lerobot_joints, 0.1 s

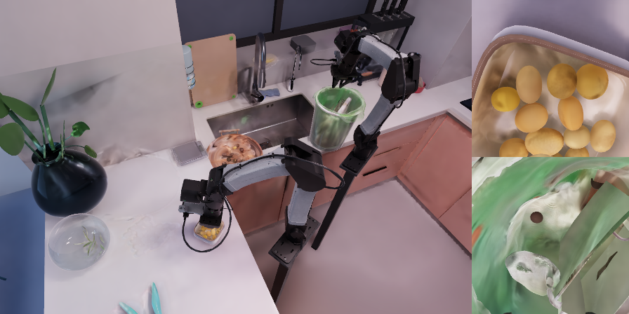R joints -30 81 78 -76 0 18, 236 -387 196, 17 -10 -98, -74 -67 -6, 29. L joints 37 90 58 -48 0 2, 239 430 72, 13 11 -99, 57 -82 -2, 17. Camera -139 727 969, 43 -49 -76, -75 -66 0
{"right_j1.pos": -30.2, "right_j2.pos": 80.8, "right_j3.pos": 77.7, "right_j4.pos": -75.7, "right_j5.pos": 0.0, "right_j6.pos": 17.9, "right_grip.pos": 30, "left_j1.pos": 36.6, "left_j2.pos": 89.9, "left_j3.pos": 57.8, "left_j4.pos": -48.4, "left_j5.pos": -0.4, "left_j6.pos": 2.3, "left_grip.pos": 17}

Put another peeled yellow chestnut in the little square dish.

{"right_j1.pos": -30.2, "right_j2.pos": 80.8, "right_j3.pos": 77.7, "right_j4.pos": -75.7, "right_j5.pos": 0.0, "right_j6.pos": 17.9, "right_grip.pos": 29, "left_j1.pos": 37.0, "left_j2.pos": 88.2, "left_j3.pos": 56.4, "left_j4.pos": -47.1, "left_j5.pos": 0.1, "left_j6.pos": 3.7, "left_grip.pos": 12}
